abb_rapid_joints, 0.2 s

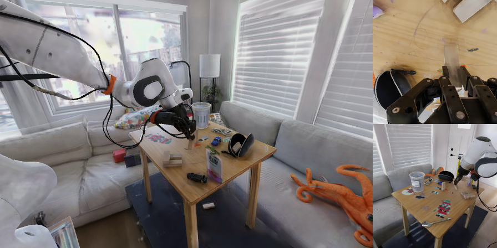R joints -49 -15 48 -133 -1 144 0, 570 -20 82, 36 -19 -91, 0 98 -21, 24. Camera 124 -454 402, 64 66 -39, 71 -71 -2
MoveAbsJ [-48.6,-15.4,48.4,-133.5,-0.5,144.3,0.5], vmax, fine, tool0;
g_MoveTo 24.2;

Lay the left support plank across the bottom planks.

MoveAbsJ [-48.7,-8.2,49.7,-123.9,-6.5,127.9,-5.5], vmax, fine, tool0;
g_MoveTo 0.3;
